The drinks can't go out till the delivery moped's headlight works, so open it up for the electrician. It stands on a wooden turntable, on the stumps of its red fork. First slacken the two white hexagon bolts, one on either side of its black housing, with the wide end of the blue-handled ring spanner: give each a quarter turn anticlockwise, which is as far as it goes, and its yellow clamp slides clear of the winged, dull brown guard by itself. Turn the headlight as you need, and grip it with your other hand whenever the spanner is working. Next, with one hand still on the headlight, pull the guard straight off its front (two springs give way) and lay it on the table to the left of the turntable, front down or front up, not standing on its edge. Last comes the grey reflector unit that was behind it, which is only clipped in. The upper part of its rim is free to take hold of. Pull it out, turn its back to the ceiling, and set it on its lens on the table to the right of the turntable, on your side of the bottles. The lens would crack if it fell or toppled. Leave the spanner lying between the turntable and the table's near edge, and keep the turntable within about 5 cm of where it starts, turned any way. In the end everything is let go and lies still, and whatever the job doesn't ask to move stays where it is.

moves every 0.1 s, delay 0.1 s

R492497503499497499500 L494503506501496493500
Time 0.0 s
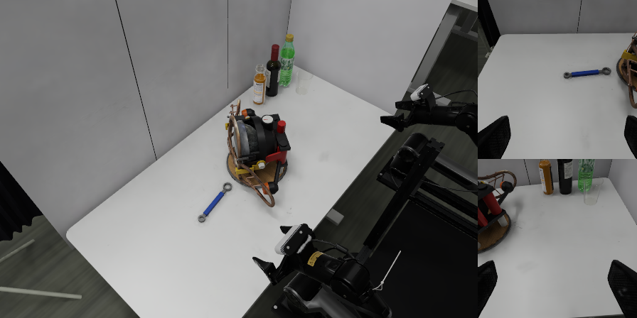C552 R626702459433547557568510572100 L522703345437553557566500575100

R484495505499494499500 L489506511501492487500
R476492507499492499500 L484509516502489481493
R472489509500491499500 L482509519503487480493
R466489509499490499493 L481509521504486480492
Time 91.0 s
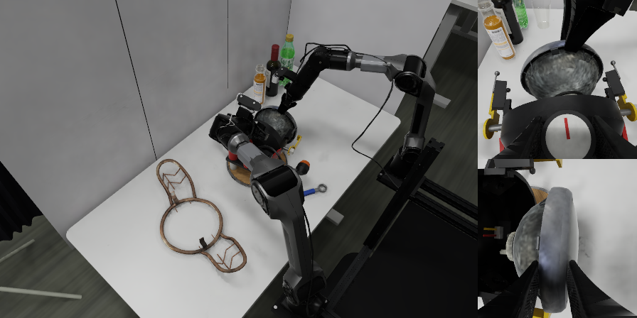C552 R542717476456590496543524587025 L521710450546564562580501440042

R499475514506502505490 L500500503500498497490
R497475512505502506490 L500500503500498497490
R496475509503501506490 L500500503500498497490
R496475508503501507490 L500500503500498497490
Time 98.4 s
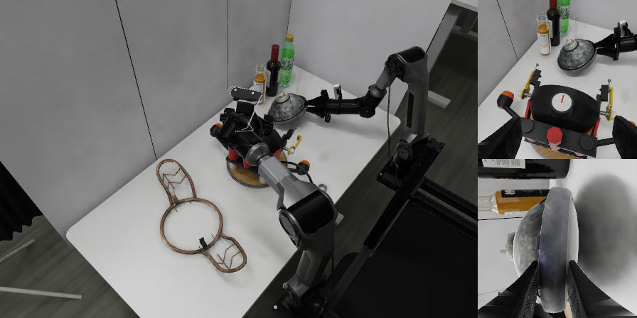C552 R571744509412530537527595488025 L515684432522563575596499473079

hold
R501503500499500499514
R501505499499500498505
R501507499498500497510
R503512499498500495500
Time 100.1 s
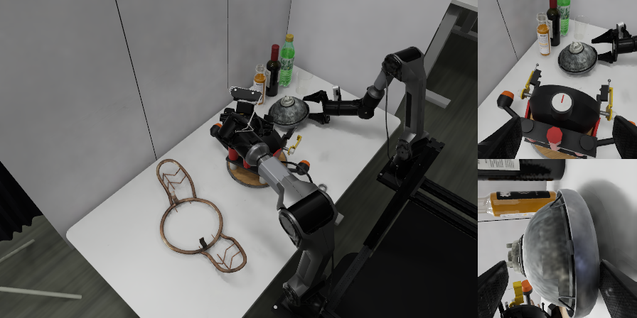C552 R571746510412530537527595487081 L515684432522563575596499473079

R501518498497500492510
R501518497497499492506
R501515498497499493509
R502514498497500494506
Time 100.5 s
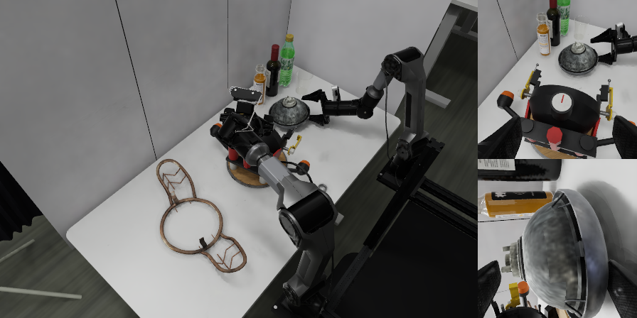C552 R570748510413532537530595487094 L515684432522563575596499473079

R502514497497500494500
R502513497497499495500
R508512495497499495500
R513511493497500496500
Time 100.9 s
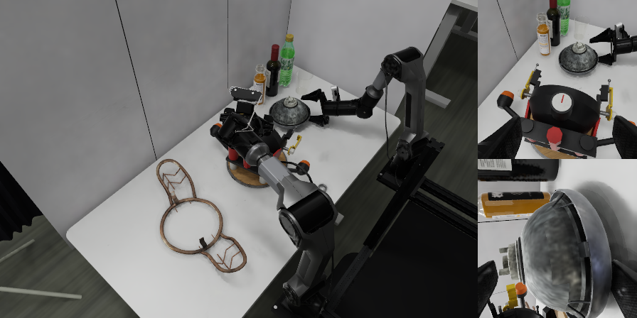C552 R570748510414534537531594486098 L515684432522563575596499473079

R517509491498500497500
R520507490498500497500
R520498490
R518491489
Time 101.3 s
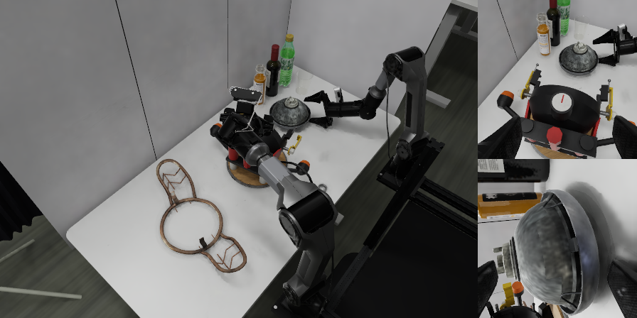C552 R574749509414536537532593485098 L515684432522563575596499473079

R516478490
R515471490498499497500
R515469491497500497500
R514471491497500496500
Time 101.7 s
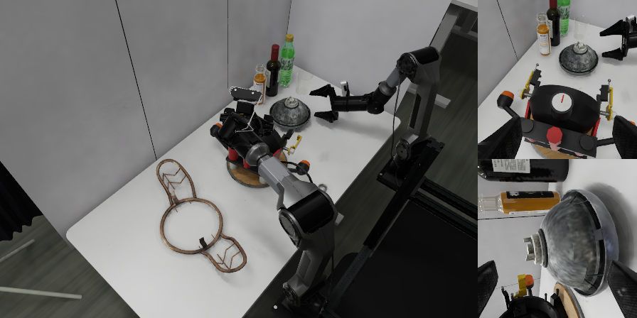C552 R577738508413533537531594488098 L515684432522563575596499473079

R512486492496500496500
R509500494496501496500
R507508497497501496500
R506509499498501496500
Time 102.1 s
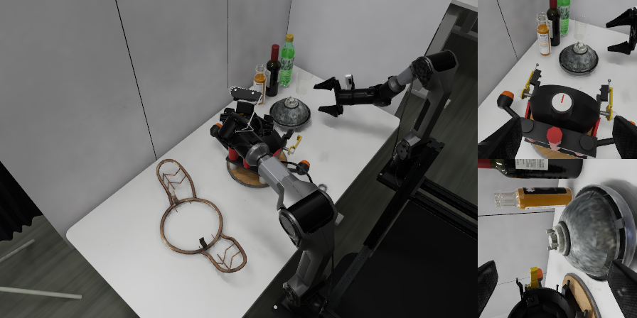C552 R579731506413534536531594487098 L515684432522563575596499473079

R506509498498501496500
R506509499498501497500
R505507499499501497500
R503505498
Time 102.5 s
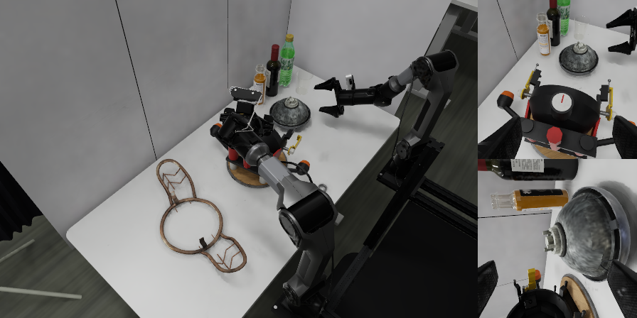C552 R580732506414536536533593485098 L515684432522563575596499473079

R502504498
R500502499
hold
hold
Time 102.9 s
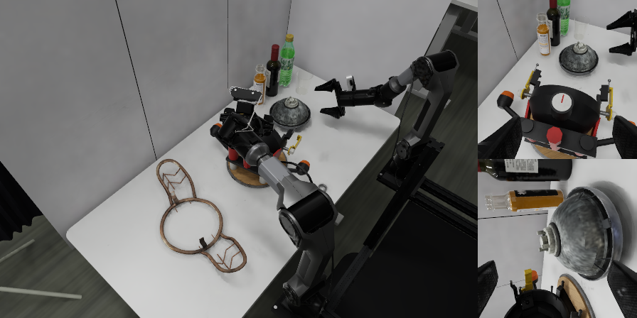C552 R581733505415538536534593484098 L515684432522563575596499473079

hold
hold
hold
hold
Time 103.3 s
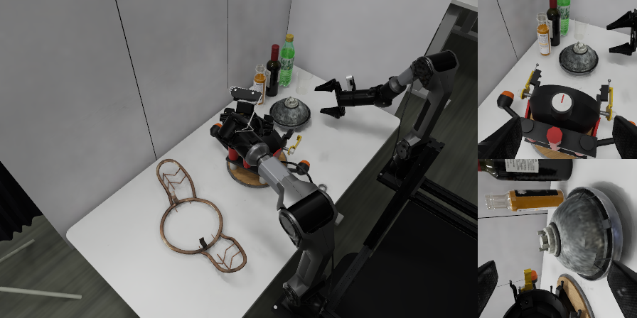C552 R581733505415538536535593485098 L515684432522563575596499473079

hold
hold
hold
hold
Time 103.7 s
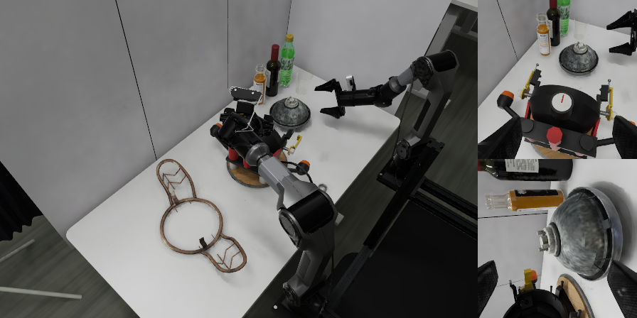C552 R581733505415538536535593485098 L515684432522563575596499473079

hold
hold
hold
hold
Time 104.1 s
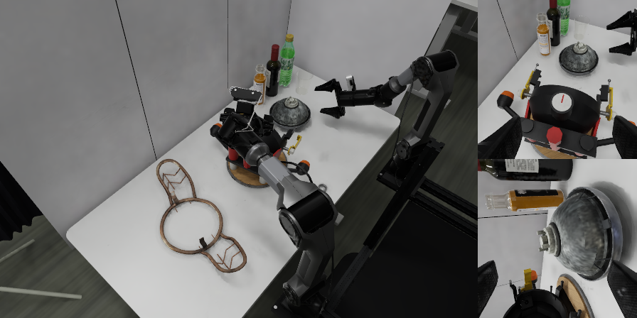C552 R581733505415538536535593485098 L515684432522563575596499473079

done
